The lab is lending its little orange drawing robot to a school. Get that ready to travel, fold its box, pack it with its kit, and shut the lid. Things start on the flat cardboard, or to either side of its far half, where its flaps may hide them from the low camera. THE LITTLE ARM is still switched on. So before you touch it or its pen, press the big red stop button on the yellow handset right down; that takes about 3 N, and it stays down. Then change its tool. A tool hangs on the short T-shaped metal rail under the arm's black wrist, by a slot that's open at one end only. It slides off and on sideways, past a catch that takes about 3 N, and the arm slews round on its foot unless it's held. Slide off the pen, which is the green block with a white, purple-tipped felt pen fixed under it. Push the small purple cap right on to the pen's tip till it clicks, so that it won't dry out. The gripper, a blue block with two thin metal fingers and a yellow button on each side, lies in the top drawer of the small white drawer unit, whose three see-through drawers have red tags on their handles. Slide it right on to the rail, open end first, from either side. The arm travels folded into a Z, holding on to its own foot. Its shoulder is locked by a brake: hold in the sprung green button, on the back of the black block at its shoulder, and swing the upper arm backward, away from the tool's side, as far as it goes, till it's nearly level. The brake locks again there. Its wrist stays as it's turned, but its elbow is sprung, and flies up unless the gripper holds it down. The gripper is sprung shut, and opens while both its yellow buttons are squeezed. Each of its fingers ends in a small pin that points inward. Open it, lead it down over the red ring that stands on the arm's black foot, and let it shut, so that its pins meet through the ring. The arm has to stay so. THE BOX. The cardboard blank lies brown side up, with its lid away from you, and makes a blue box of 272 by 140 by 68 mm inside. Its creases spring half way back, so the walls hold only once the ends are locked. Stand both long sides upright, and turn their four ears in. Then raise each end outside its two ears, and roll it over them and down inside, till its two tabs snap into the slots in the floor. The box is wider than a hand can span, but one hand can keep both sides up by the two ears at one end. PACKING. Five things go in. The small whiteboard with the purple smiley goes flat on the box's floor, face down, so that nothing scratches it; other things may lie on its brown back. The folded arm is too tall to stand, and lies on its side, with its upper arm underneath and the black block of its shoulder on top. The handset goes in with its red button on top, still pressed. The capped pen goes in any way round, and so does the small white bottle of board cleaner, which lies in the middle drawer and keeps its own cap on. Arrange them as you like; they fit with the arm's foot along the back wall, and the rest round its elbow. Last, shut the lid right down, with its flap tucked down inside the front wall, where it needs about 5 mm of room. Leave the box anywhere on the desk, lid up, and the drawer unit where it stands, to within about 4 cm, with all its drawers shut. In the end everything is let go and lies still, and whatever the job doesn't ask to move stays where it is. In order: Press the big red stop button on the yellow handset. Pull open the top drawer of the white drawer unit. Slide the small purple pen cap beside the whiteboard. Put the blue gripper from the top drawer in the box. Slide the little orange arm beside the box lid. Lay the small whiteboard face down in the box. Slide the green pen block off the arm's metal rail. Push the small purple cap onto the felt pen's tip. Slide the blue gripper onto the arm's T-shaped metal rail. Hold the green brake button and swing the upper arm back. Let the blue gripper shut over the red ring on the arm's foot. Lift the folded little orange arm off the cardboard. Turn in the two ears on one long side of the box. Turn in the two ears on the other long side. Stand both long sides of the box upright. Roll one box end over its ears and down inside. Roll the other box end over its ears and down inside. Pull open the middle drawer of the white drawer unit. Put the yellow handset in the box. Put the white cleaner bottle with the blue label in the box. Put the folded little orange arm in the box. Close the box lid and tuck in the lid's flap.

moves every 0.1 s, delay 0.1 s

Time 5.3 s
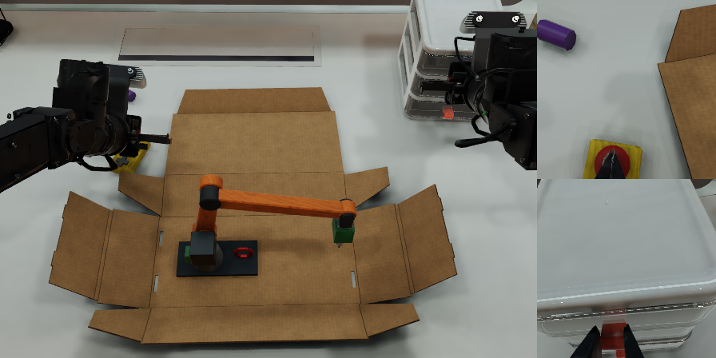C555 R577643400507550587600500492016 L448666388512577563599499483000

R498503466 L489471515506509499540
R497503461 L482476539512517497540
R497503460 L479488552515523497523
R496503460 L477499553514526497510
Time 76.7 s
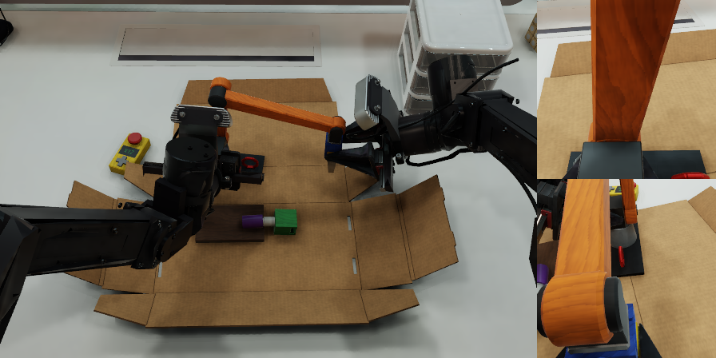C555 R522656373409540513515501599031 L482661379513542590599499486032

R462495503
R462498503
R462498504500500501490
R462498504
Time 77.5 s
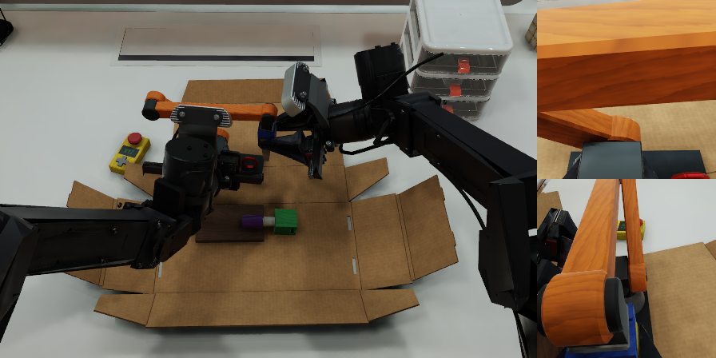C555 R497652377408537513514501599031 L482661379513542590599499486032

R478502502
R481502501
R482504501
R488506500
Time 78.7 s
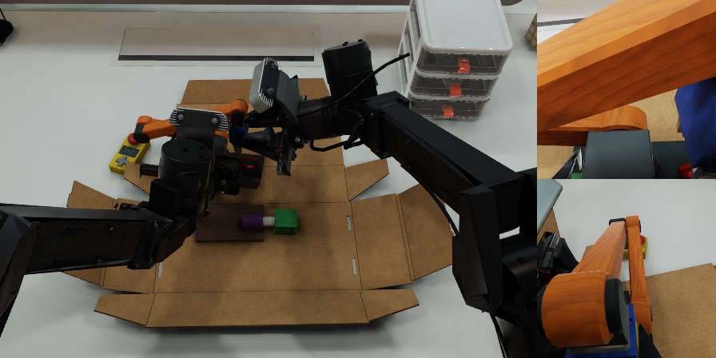C555 R488652378408537513514501599031 L481664378513544589599501485042

R498502499 L500492504502498498500
R498502499 L499493503502498498500
R498502499 L499493503502498498500
R499501499 L499493503502498498500
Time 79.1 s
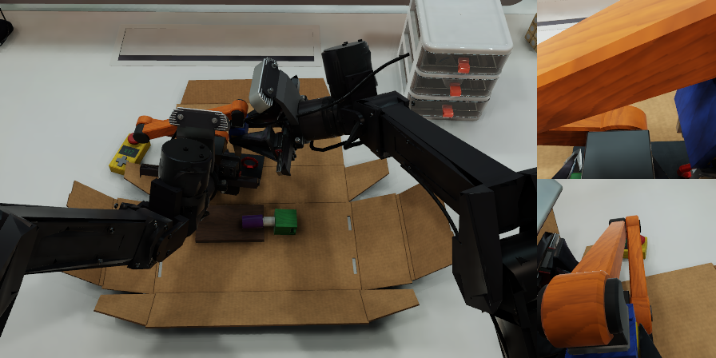C555 R488652378408537513514501599031 L481664378513544589599501485042

L500493503502498498500
L500492504503499498500
L501490505504499498500
L501490505504499498500
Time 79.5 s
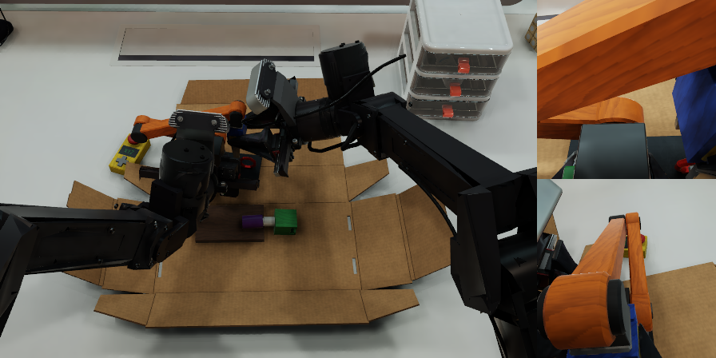C555 R488652378408537513515501599031 L480664378513545588599501485042

L501492504503499498500
L501495502
L501497501
L501498501
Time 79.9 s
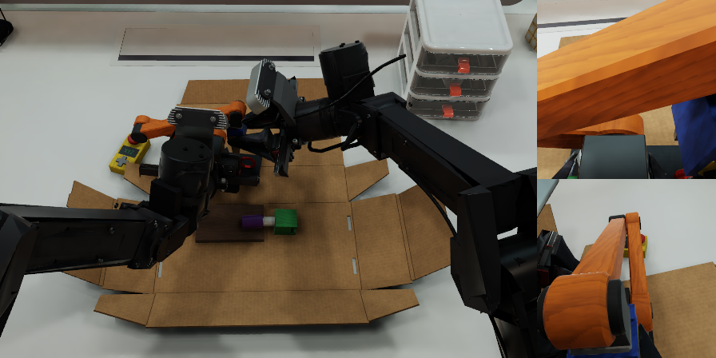C555 R488652378408537513515501599031 L480663379513543589599500486042

hold
hold
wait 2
R503502499
R506505499
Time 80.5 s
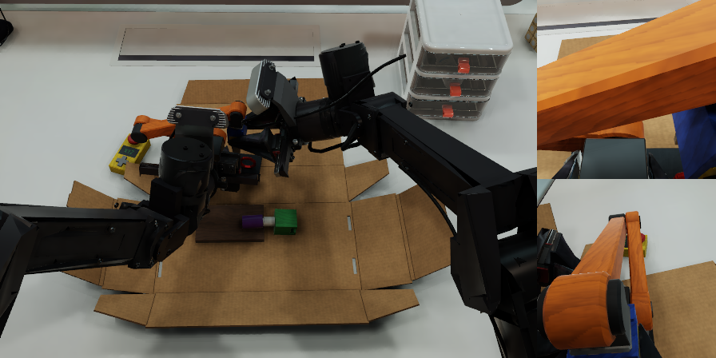C555 R488653378408538513515501599031 L480662379512542590599500487042

R508507498
R507506499
R505506500
R504505500
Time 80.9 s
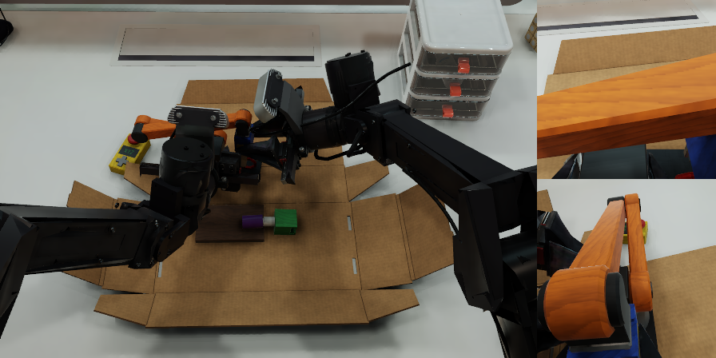C555 R490657377409538513515502599031 L481662379512542590599500486042

R504508500
R504509500
R503505501
R502500501
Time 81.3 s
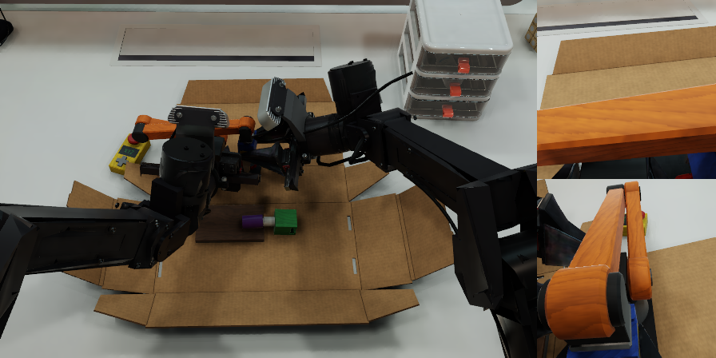C555 R491660377408538513515502599031 L481662379513542590599500486042

R501498501
R501498501
R501498501
R501497501
R501498501
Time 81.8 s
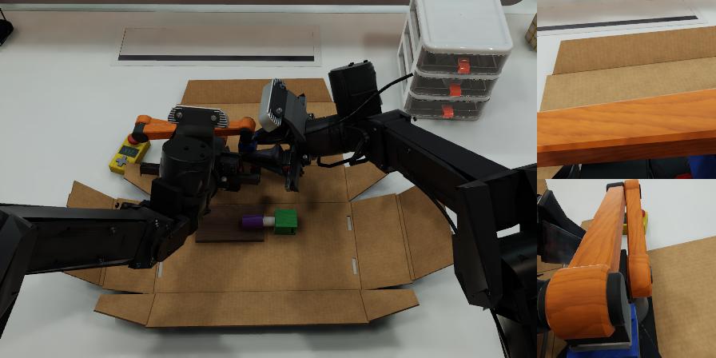C555 R491660377408538513514502599031 L481662379513542590599500486042

hold
hold
R501499500501500500529
R500499500500500500529
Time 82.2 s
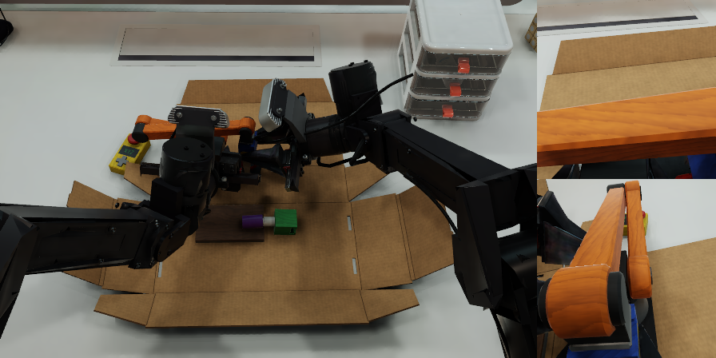C555 R491660377408537513514501599035 L481662379513542590599500486042

R500499501500500500519
hold
R500498501
hold
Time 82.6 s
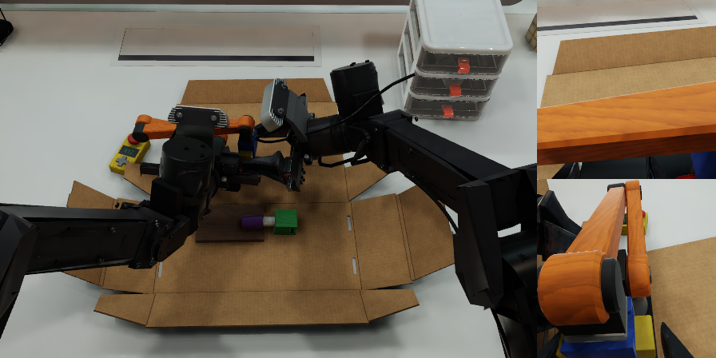C555 R492660377408537513514501599058 L481662379513542590599500486042

hold
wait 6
R514495498 L499497494500500501514
R528490496 L498495487500500501514
R536484494 L498502492502507500508
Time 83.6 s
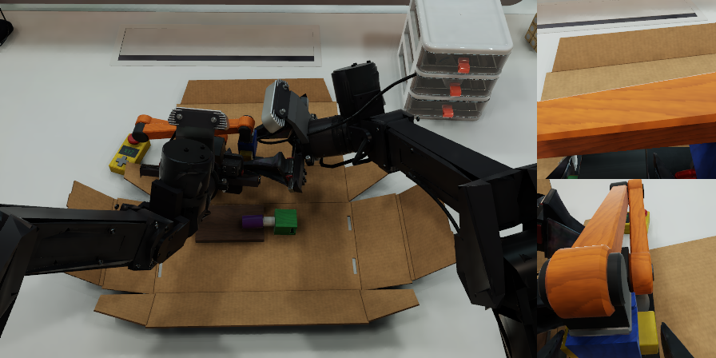C555 R494660376408537512513502599058 L481663378513543589599500486052

R538481495 L499510501504514499500
R521488495 L500514507504514500500
R505495495 L500514508503510501500
R497499495 L503508508502506501500
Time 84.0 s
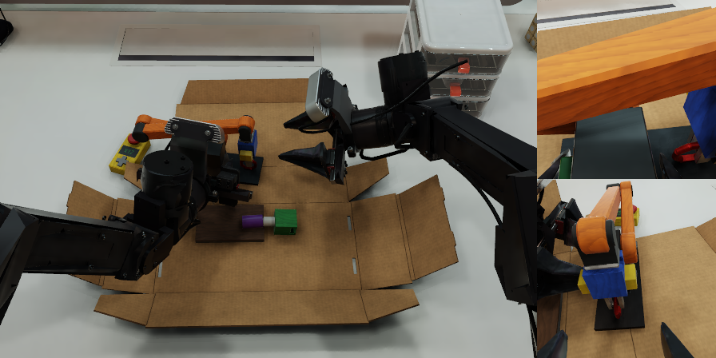C555 R506655376408537514515501599058 L481667377526541588596499472056

R497498496 L505505508502503500500
R499498498 L502501506502501500470
R499498498 L499500503501500500470
R499497498 L500499501501500500482
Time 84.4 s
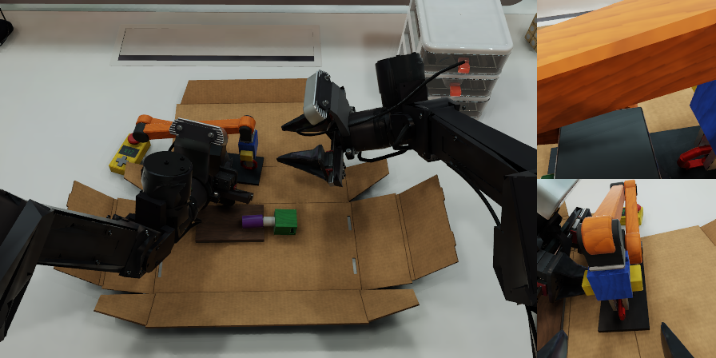C555 R506655375408537513514501599058 L482670379529540587595499469044

R499498499 L501499501501500500483
L500498501501500500483
L500499501500500500483
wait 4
L500485500
L500471500
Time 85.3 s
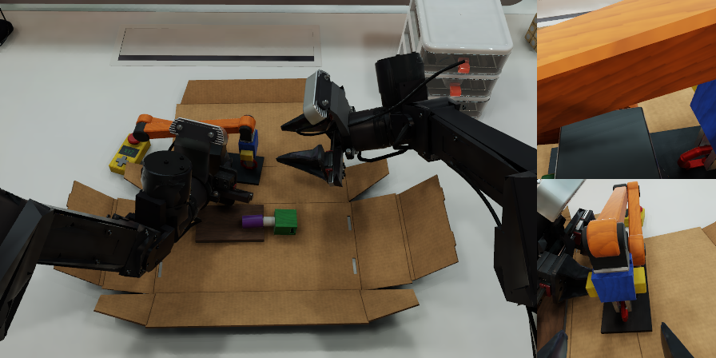C555 R506655375408537513514501599058 L482670379529540587595499469043

L500461500
L501449504505500498490
L480444512508496497490
L458446517508492497490
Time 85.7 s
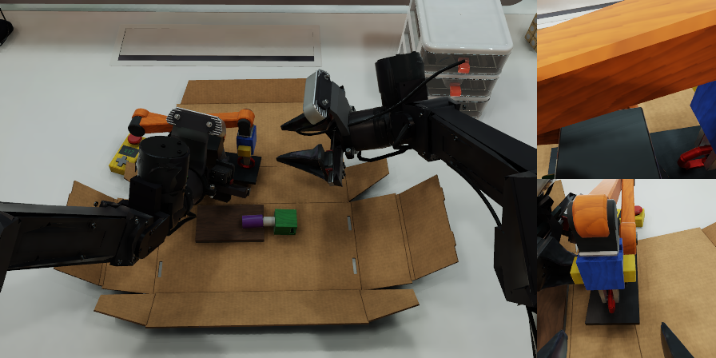C555 R506655375408537513514501599058 L481663377528546584595500468043

L439456519507488498490
L433465517506487499490
L437473515506489499490
L440474515506490499490
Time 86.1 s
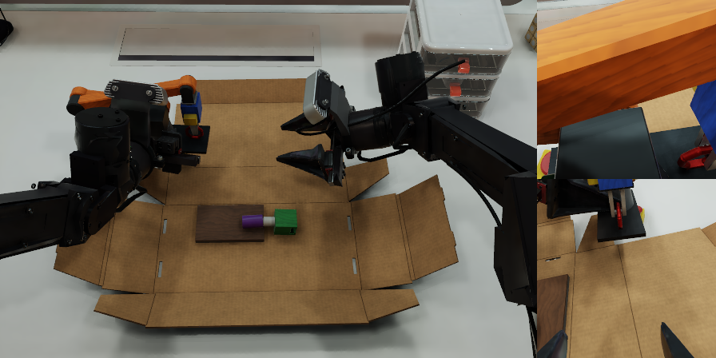C555 R506655375408537513514501599058 L459654382516545588598500482043

L440475515507490499490
L438476516507489499490
L438479516508490500490
L438482517508490500490
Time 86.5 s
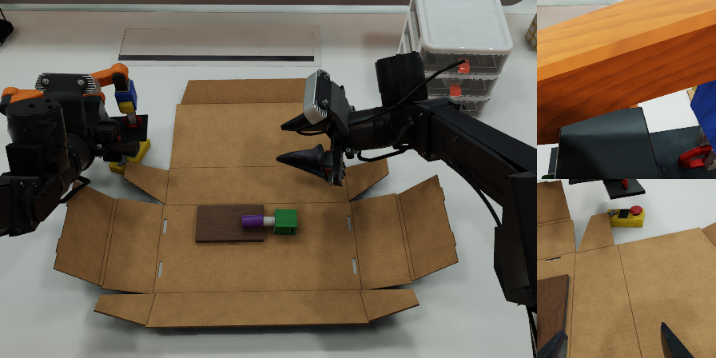C555 R506655375408537513514501599058 L435654385504546589600500496043

L439486518508490500490
L439489518508490500490
L441493518509490501490
L441496519509491502490
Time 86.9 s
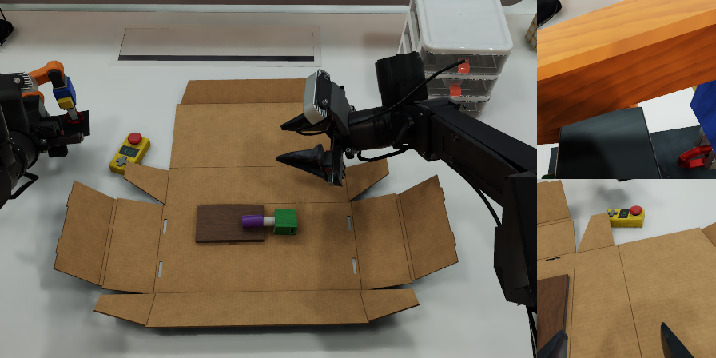C555 R506655375408537513514501599058 L411658389491547588599499510043

L455502516509493502490
L467506514509495502490
L484505512509498502490
L494503511509500502490
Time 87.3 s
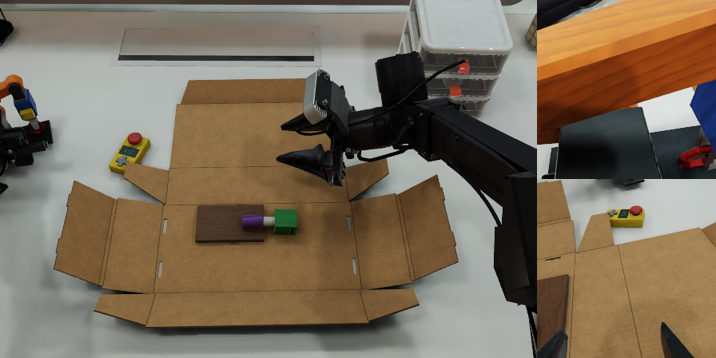C555 R506655375408537513514501599058 L394669391482547586598500520043

L498496510509500502490
L500499506506501501490
L500498503503500500515
L500498502502500500515
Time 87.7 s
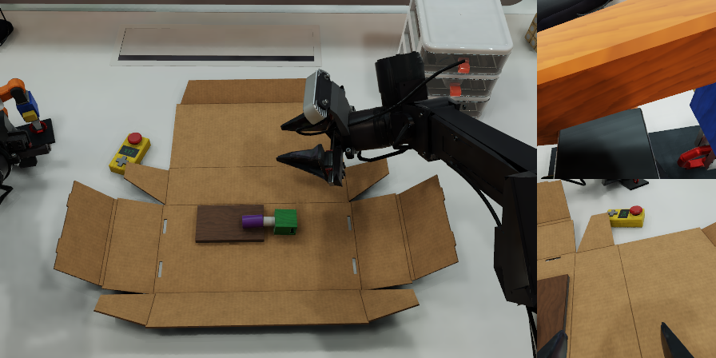C555 R506655375408537513514501599058 L394670394482540590598500519045

L500498501501500500511
hold
hold
hold
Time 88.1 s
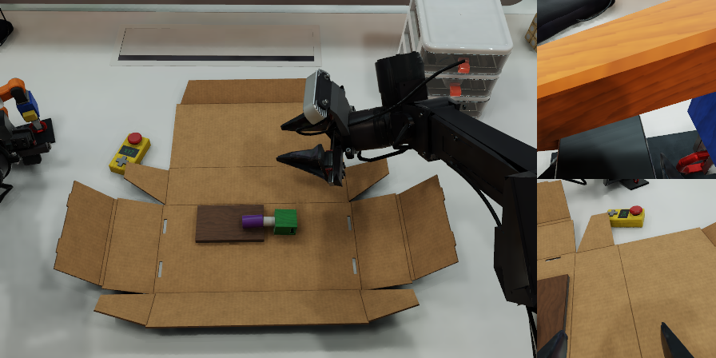C555 R506655375408537513514501599058 L394669394482539590598500519057

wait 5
L502497489
L504493479
L504486476
L504481477
L511467473498502498493
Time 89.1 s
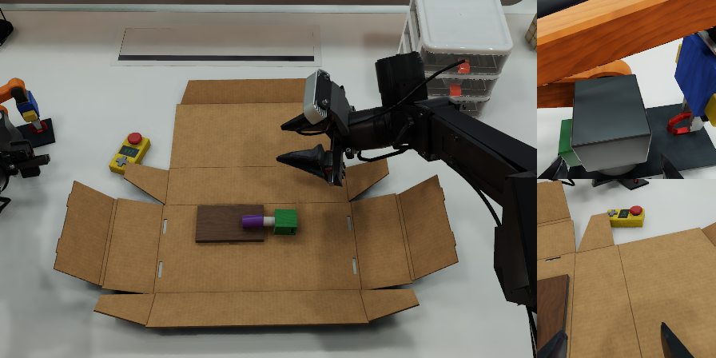C555 R506655375408537513514501599058 L396668386482541590598500519057

L519453470493504495493
R514492479489510496492 L527449465490506492495
R528483459478519493492 L531462458485507490500
R536478452473526492495 L534476451481508488500
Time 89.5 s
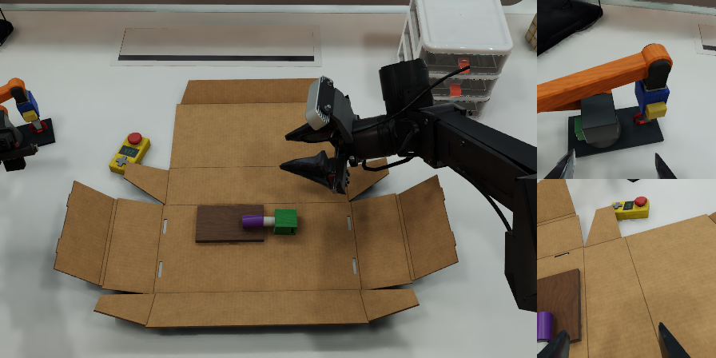C555 R508654369410541514520510597053 L403648375490547588599495514050

R539485452472529492500 L537480447481508488500
R540498450470531492500 L540485445481509487500
R541502449470531492500 L541489443480509487500
R540505449471532493500 L541498441479509487500
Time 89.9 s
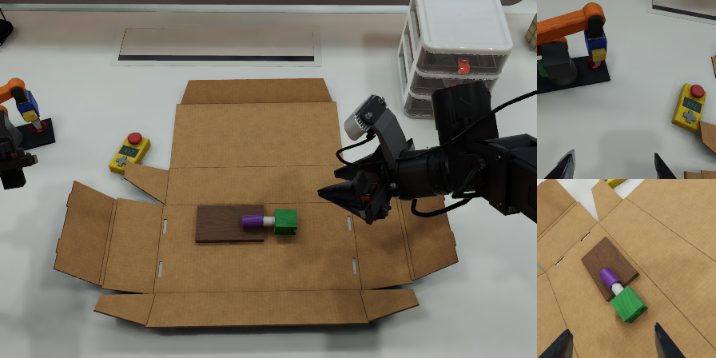C555 R523646349422557527553537576051 L417639356507564576598482506050

R540509448472533494500 L542502440479509486500
R541515448473534494500 L541511440480509486500
R541519447475534493500 L541517441480509487500
R534528456479531494500 L538530444481508488500
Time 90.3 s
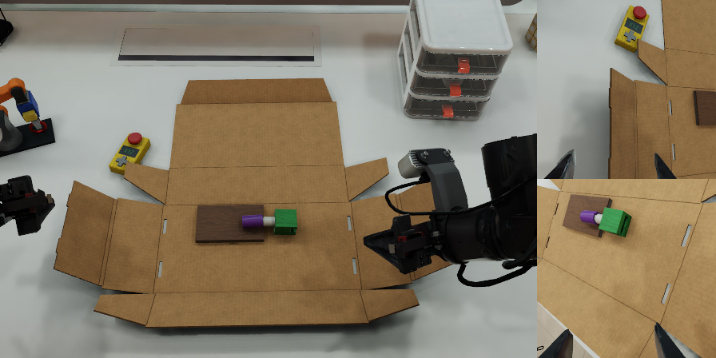C555 R538648328440572533579550534051 L433639335527577558594467500050

R526536465482527495500 L536537448482508488500
R509540488489517496500 L532543460486506490500
R494539506496508498500 L529544471489505492500
R493524512501503499500 L524537492495502495500
